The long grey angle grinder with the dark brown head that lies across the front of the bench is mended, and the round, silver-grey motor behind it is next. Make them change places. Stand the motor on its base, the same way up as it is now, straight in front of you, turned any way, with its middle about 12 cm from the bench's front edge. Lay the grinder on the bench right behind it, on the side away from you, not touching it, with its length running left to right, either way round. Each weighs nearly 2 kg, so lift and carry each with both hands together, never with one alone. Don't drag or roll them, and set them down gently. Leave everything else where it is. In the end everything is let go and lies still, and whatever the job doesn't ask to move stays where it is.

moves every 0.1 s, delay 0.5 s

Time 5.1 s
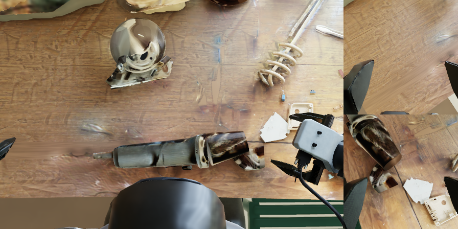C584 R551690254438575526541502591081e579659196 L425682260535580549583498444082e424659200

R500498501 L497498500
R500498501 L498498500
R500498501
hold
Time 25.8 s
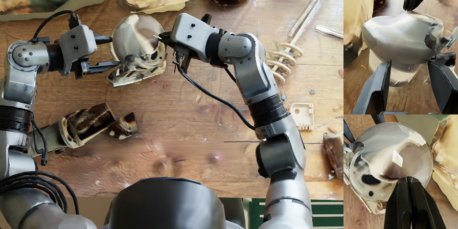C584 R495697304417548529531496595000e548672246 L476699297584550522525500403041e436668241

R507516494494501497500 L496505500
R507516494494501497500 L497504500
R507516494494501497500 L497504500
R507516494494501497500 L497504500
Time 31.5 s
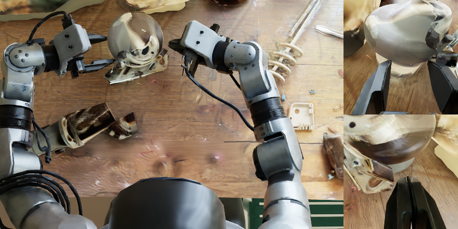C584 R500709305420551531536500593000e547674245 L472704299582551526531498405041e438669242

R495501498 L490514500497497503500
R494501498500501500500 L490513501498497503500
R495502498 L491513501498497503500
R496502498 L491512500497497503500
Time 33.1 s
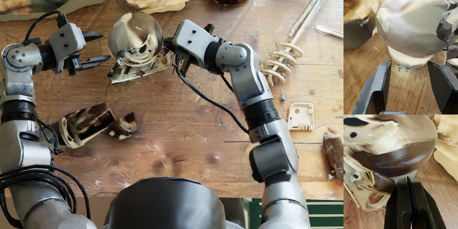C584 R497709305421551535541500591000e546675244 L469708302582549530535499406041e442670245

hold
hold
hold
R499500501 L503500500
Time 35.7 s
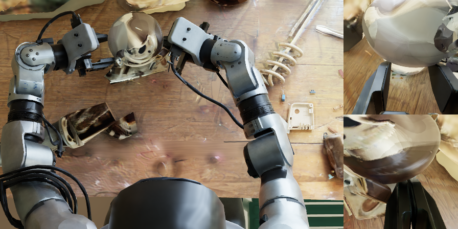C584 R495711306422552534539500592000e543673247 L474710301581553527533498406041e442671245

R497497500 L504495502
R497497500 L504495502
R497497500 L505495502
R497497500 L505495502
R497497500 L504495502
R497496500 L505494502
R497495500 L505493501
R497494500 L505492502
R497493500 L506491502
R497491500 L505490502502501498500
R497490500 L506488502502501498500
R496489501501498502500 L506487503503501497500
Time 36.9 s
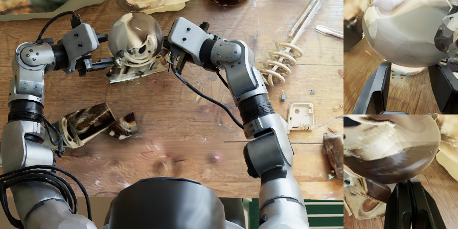C584 R495711306422552534540500592000e543673247 L474710301581553527533498406041e442671245

R496487501502498502500 L506485503503501497500
R496486501502498502500 L506484503503501496500
R496484501503499503500 L506482503503502496500
R496483501503499503500 L506481502504502496500
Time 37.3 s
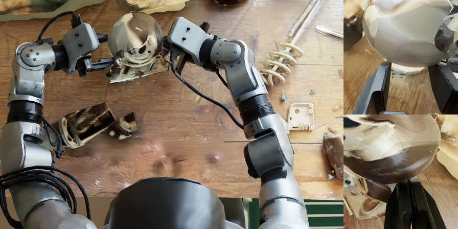C584 R495710306422553533540501592000e544673247 L474710301580554527534497406041e442671244

R495482501503499503500 L507480502504502496500
R495482502502499503500 L507479502504502496500
R495482503503499503500 L509479503504502495500
R494482503504498504500 L509480503505503495500
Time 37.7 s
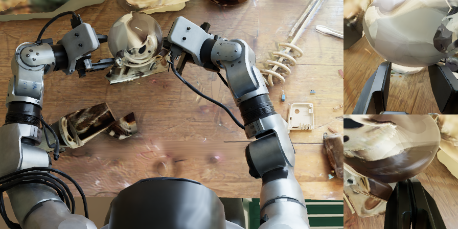C584 R496710306423554532540502592000e544673246 L474709301579555527534497406041e441671243

R494483503504498504500 L509482503505503495500
R494484504504498504500 L509483503505503495500
R493484504505498504500 L509483503505503495500
R493484504505499504500 L509484503505503495500
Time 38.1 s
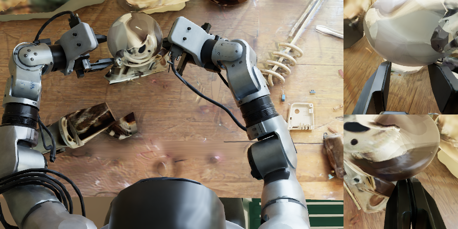C584 R496708305423555532540503592000e545674246 L473708300578556528536496407041e439670242

R493484504505499504500 L509484503505503495500
R493484504505499504500 L509484503505504495500
R493485504504498504500 L510484503505504495500
R493485504504498504500 L510484503505504495500
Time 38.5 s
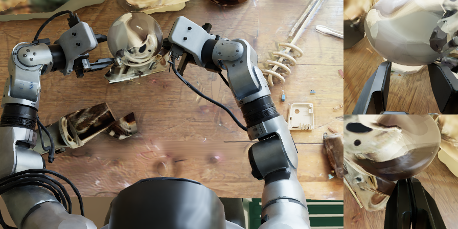C584 R496708305423556531540503592000e545674246 L473707300578556528536496407041e439670242

R494485505504498504500 L510484504505503495500
R493485505504498504500 L510484504505504495500
R493485505504499504500 L510483504505504495500
R493485505505499504500 L509484503505503495500
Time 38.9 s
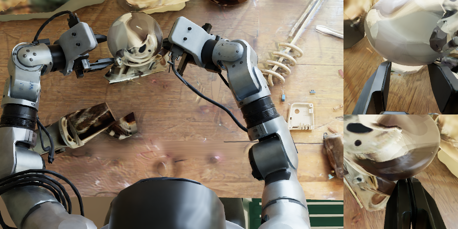C584 R496708305423556532540503592000e546674246 L473707300578556528536496407041e439670242

R493485504505499504500 L510484503505503495500
R493485504505499504500 L510483503505504495500
R493485504504499504500 L510483503505504495500
R493485504504498504500 L510484503505504495500
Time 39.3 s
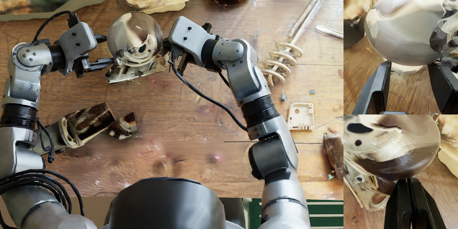C584 R496708305423556531539503592000e545674246 L473707300578556528536496407041e439670242

R493485504504498504500 L510484503505504495500
R494484504504498504500 L511482503505504495500
R494482503504499504500 L512481503505504495500
R495479502504499504500 L514477501505504495500
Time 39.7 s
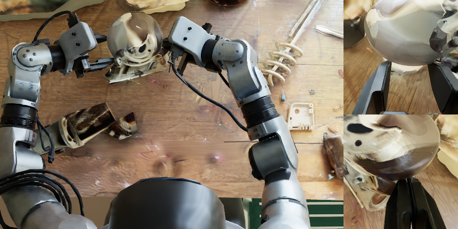C584 R496708305423555532540503592000e546674246 L473707300578556528536496407041e439670242

R495476500505499504500 L517474500505504495500
R499474497505498504500 L522472496505504495500
R502472494505498505500 L527473492505504494500
R508472489505497505500 L533474487505505494500
R513475485504498505500 L537475482505505494500
R517481479503499504500 L541476475504506493500
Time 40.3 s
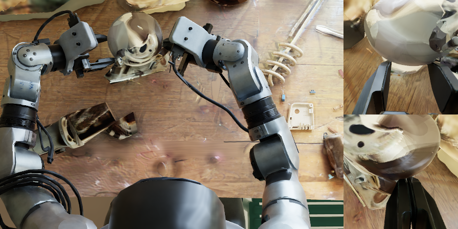C584 R497707304424556532540503591000e547674245 L473706300578556528537496407041e438670241

R520488474 L539480470503506494500
R517490467501498503500 L535484465502505494500
R515491464501498502500 L533486460502506495500
R517497464 L526491456501505496500
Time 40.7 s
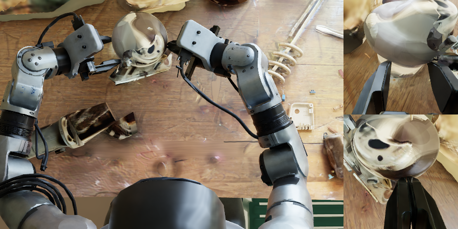C584 R500702301422554533539501592000e551675242 L477703298576557531539498408041e435669238

R522503465499504498500 L513497460
R519503465500504498500 L508498459
R516503465500505497500 L503500459
R514504465500505497500 L498504460e491498466
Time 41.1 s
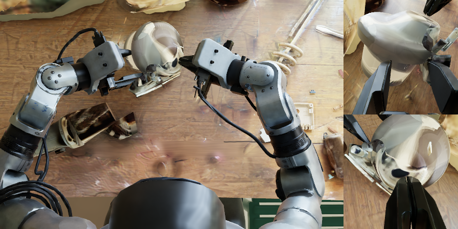C584 R505697291419550531536500593000e558678234 L489698288580553530535499406041e432670233

R513505465500504497500 L499503461e493497466
R513506470500504497500 L498503468
R511506475501503496500e503496466 L496506473501499503500
R511509482501504496500e501496473 L496507480
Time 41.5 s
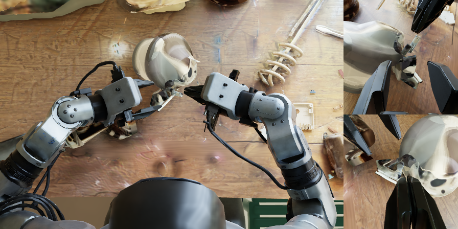C584 R508697276417548529534502594000e563680221 L496697273583549527531499405041e430671225

R511512487500504495500 L496509484
R510515492499503495500 L496512490500499503500
R510517496499503495500 L496514493500500503500
R510519497498503496500 L496516495499500503500
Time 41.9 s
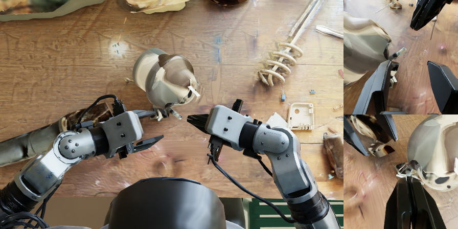C584 R509697263417547530535502594000e566680208 L496697260583548527532498405041e427670214

R510520498497503496500 L495518495498500503500
R510519499497503496500 L495517495497499503500
R510518499497503495500 L495517495497499503500
R510518499497503495500 L495516495497500503500
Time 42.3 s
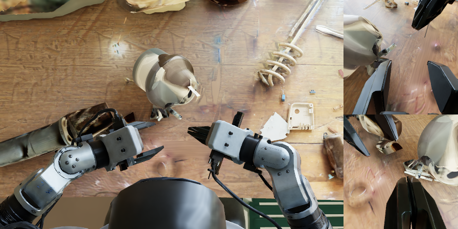C584 R509698259417546531535500594000e565679202 L497698256583548529532500405041e427669210

R510518498497503496500 L495516495497500503500
R510518498497504496500 L495516495497500503500
R510518498497504496500 L495516495498500503500
R510518498497503496500 L495516495498500503500
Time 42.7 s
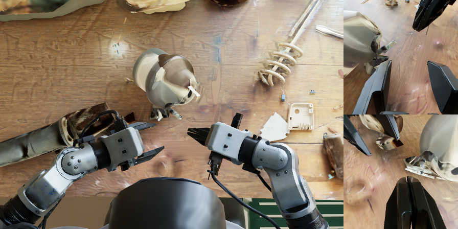C584 R509701259417546531535499594000e565679201 L497701256583547529533501406041e427670209

R510518498497503496500 L495515495497500503500
R510516498497503496500 L495514494497500503500
R510514497497503495500 L495512494497500503500
R510513497496503495500 L495510495498500503500
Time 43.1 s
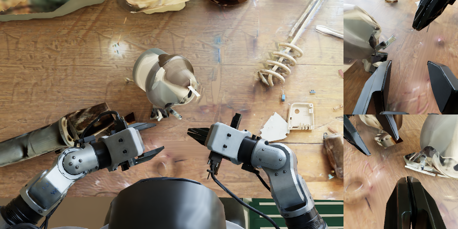C584 R509703259417546532535499594000e564679201 L497703256583547529533501406041e428671208

R510512497496503496500 L495510494497500503500
R510512497496503496500 L496509494497500503500
R510511498497503496500 L496509494497500503500
R508508499498503497500 L496509494497500503500
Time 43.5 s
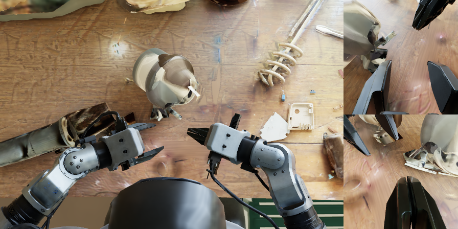C584 R509705259417546532535499594000e564680200 L496705256583547529533501406041e429672208

R505505499499502498500 L496507496498500502500
R503503500 L497505497
R502501501 L498503499
Le498497503
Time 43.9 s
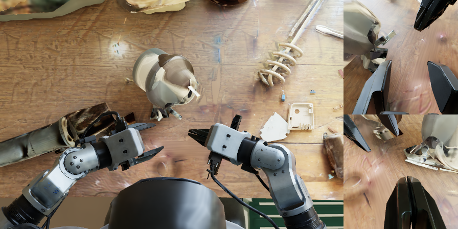C584 R510707259418548532536500593000e564679200 L496706256583548529533501406041e429672208

hold
hold
L501499500
hold
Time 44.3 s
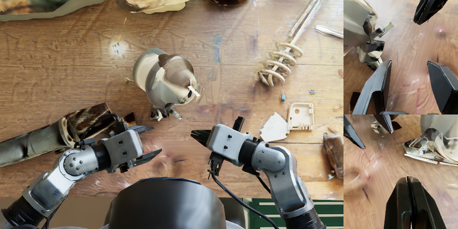C584 R512708258420550533538500593000e564679199 L495708254582550528533500406041e429672208

hold
R502500501 L499495501
R503500502 L497491501
R506500506501501502500 L494481504501500501500
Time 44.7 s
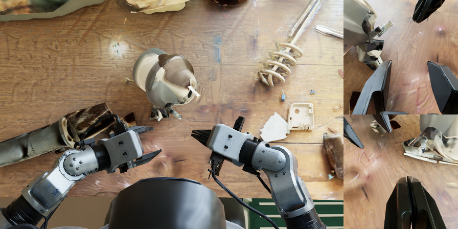C584 R512708258420550533538500593000e564679199 L495708254582550528532500405041e428671208

R508499509501501503500 L492474507502499502500
R511499511501502505500 L487470515506499505500
R512498512502502505500 L484469521510499507500
R514499513502502506500 L480473531515500513510
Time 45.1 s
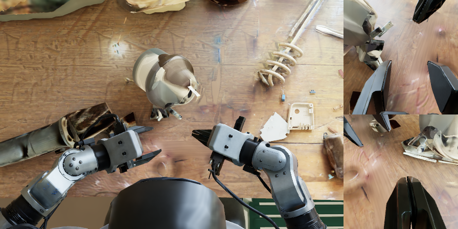C584 R512708259420550533538500592000e564679199 L495707254582550528532500405041e428670208

R514498514502502506500 L479476537519500516510
R514498514502502506500 L482485538521500521513
R512498512502502505500 L485493536521500523508
R510498510502502505500 L490502533519502527513
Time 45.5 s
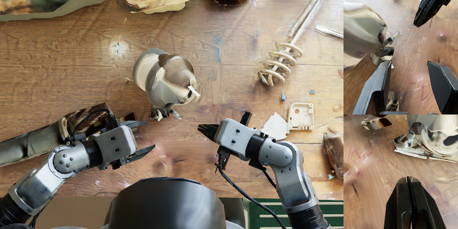C584 R516709262420548535540500592000e565679200 L491699257580552530533504406041e425665210

R509498509502502504500 L493509529517502529509
R507497508501501504500 L496515524514503530513
R506497507501501503500 L497519520511503530509
R504497505501501503500 L498520515508503528511
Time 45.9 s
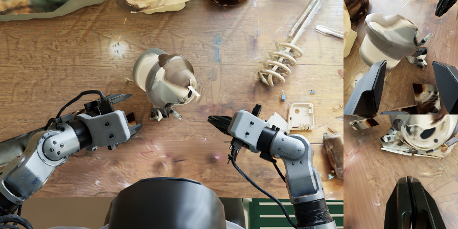C584 R521709266418543538542500591000e565679203 L486692269570558541528531409055e423659217

R502498503 L500520511506503525507
R500497502 L499516506504502519506
R500497502 L498512505503501514500
R499497502 L495505505503499508500
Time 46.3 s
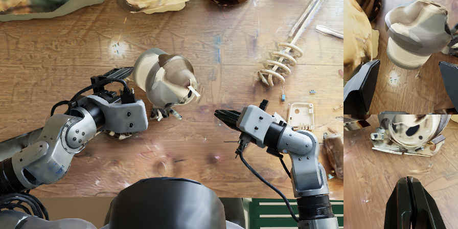C584 R524709269418540540544500590000e565680204 L486692279553568551509555417070e426659230

R499497501 L497500506503498503500
R499498500 L497496507503498501500
L499495507503499500500
L498494507503499500500
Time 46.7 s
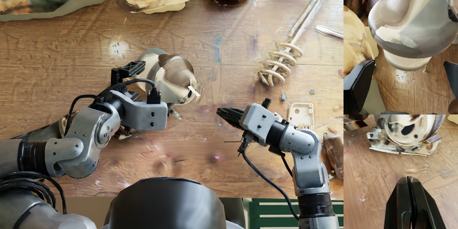C584 R525709270418539541545500590000e565680205 L488698281538576552489560421080e432661241

L499494507504499500500
L499494506503499500500
L500496505
L500498502
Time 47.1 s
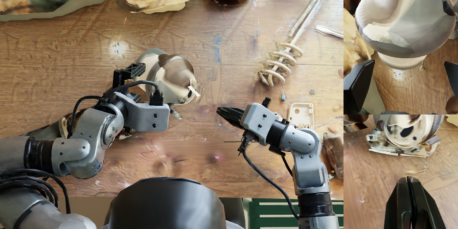C584 R525709270417538541545500589000e565680205 L487700281534578552486559420081e433661243

hold
hold
hold
hold
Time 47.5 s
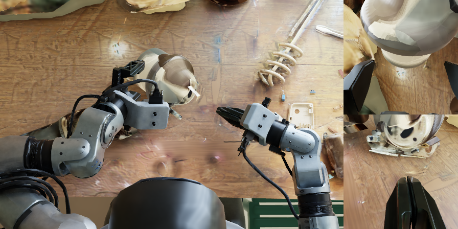C584 R524709270417538541545500590000e565680205 L487699282533577554487561421081e433661243

L502501500
L503503501
L505507503
L505510505
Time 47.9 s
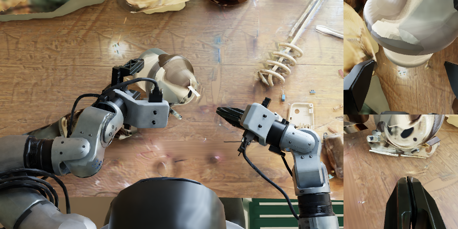C584 R524709270417538541545500590000e565680205 L487699283533577554487561422081e434661243

L506511505
L506510505
L506509504
L506507504
L505506503
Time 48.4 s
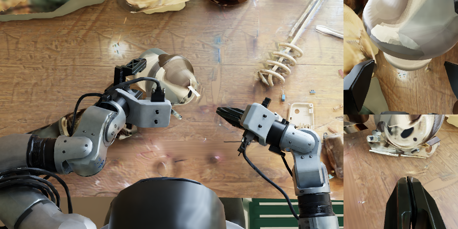C584 R524709270417538541545500590000e565680205 L488700283533577554487561422081e435662244

L504505503
L504505502
L504504503
L504504501
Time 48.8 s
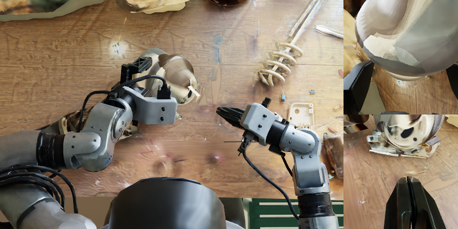C584 R524709270417538541545500590000e565680205 L491703285533577554487561422081e437664245

L503504501
L503503500
L502502499
L502502499500501500487
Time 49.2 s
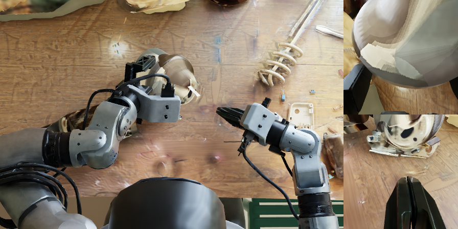C584 R524709270417538541545500590000e565680205 L492705286533577555488561422081e439665246

L502502498500501500487
L502502498500501500488
L502502499
L501502498
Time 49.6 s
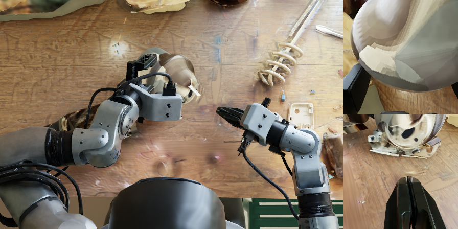C584 R524709270417538541545500590000e565680205 L493705286533577555488561422082e439665246

L501502498
L502502498
L502502498
L501502498
L501502498
L501502498
L501502499
L501502498
L502502498
L501502498
L501502498
L501502499
L501502498
L501502499498500499490
L500503500497500497490
L498503501494500494490
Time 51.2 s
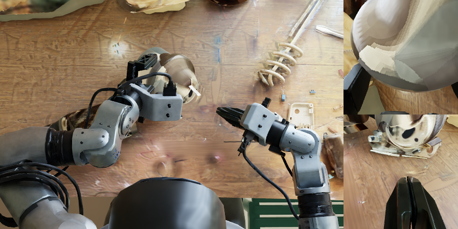C584 R524709270417538541545500590000e565680205 L493705287533577555487562422082e439665246

L496503503491499491490
L495503503488498489490
R500500501 L493504504487497488490
R499501502 L492505504487497488490
R497502504 L491506504487497488490
R494504507 L490507504487497489490
R492506509500499500500 L490508503486497489490
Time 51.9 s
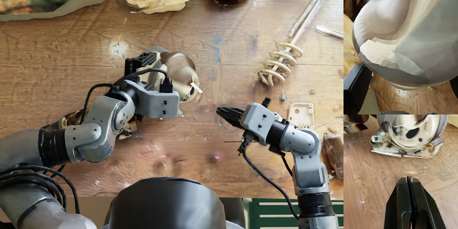C584 R524709270417538541545500590000e565680205 L493705287540576551491559420081e437665244

R491508511 L490509502486496488490
R491509511 L490509502486496488490
R490509511500499500500 L490510501486496488490
R489509511 L491510501486497488490
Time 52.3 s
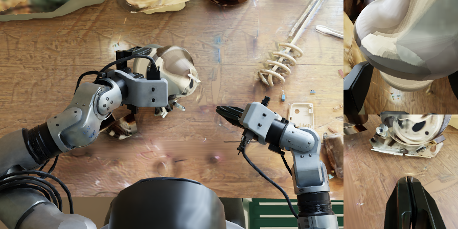C584 R524708271417537541544500590000e564680206 L492705289551575543500549413081e434665241

R490509511 L491511500486497489490
R490509510499499500500 L493511500487497489490
R491508509 L497507498489499488490
R492507508 L503501498491501487493
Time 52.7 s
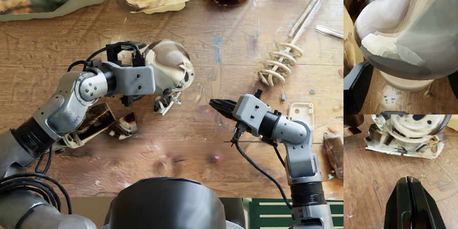C584 R521710275416536541544500590000e563682210 L490706291560572535508538408080e434666239

R493507507 L503500498492501488493
R493506507500499499500 L502500498493501489493
R492506507501498500500 L502499499494500489490
R492505508 L503498500494500489494
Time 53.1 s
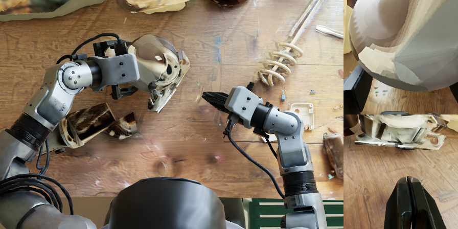C584 R517712279415535540543501590000e560683214 L485711293566570529517523404077e434668239

R493505507 L505494503496500488500
R493505506 L504495503495500489500
R494505504 L503495503496500491500
R495504504 L503495503497500493500
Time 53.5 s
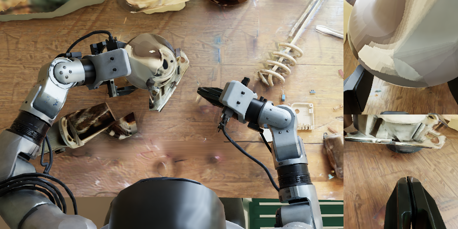C584 R515714282415535540543501590000e558684218 L484714292572566523520512403073e436670239

R497502502 L503494502499499495500
R497501501 L503494502500499496500
R497500501 L503494502501500497500
R497500501 L503494502
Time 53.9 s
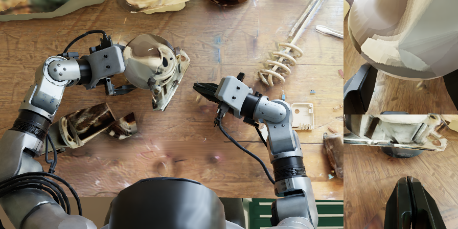C584 R513715284415534539542501591000e557684221 L484715292578560518521503402070e438671240

R498500501 L503494502
L503495502
L502495502
L502496502
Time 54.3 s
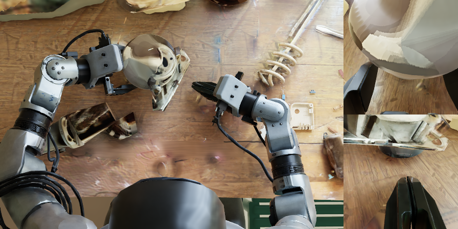C584 R513716285415534539542501591000e556684222 L484715292580558517521500402070e439672241

L502496502
L501498501
hold
hold
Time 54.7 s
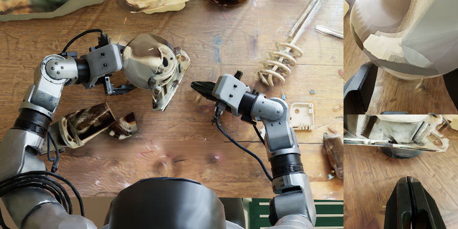C584 R512716285415535539542501591000e556684222 L484714292580557517521500402070e439672241

hold
R498500501500499501500 L501499500500500499500
R496500503501499502500 L501499500500500498500
R492501506501498503500 L501499499499500496510
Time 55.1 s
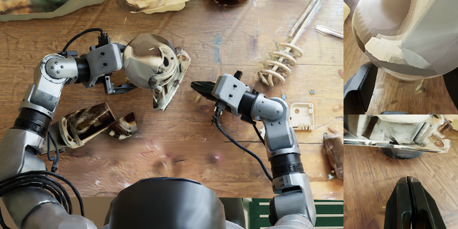C584 R512716285415535539541501591000e556684222 L484713292581556517521500402070e439672241

R489502507501497504500 L502499498499501494510
R487502507501498503500 L501502498499501496508
R487503506 L498505498
R486502505 L498505498
R485501505 L499505498
R486501504 L500505498497500501500
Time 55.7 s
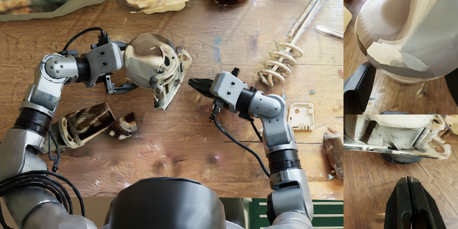C584 R510716287413532538540500592000e554684224 L486712292583552517520501402076e440672241

R487502504 L501505498
R490502503 L502505498
R491500502 L503505498
R494499502 L503505498
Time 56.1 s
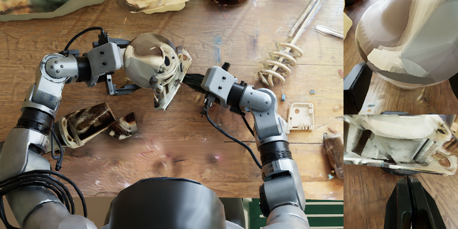C584 R505716289412530537539500592000e551684228 L487711293585549517519501402081e441673241

R494498502 L503505498
R494498501 L502504497
R494497500 L502504497
R494497500 L502504497
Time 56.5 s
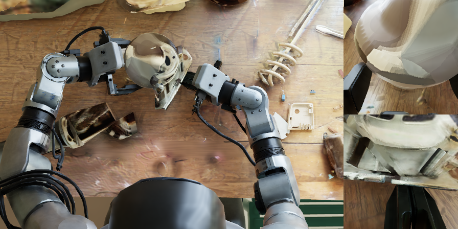C584 R502717290412531537539501592000e549684230 L487711293585549517519500402081e441673242

R494497500 L502504496
R494497500 L502504496
R495497500 L501504497
R495497500 L501503497
